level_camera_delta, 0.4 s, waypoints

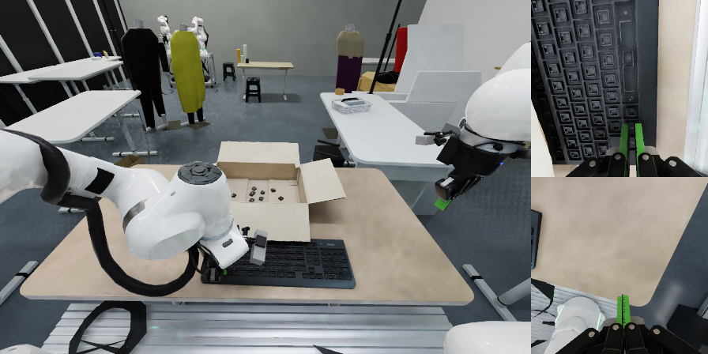R 452 361 366, 0 100 0, 94 0 34, 0. L -111 541 288, 0 100 5, -3 5 -100, 9. Camera 574, 1 61 79, 100 -2 0

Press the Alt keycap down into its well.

R500500500500500500501 L500510501501500500491
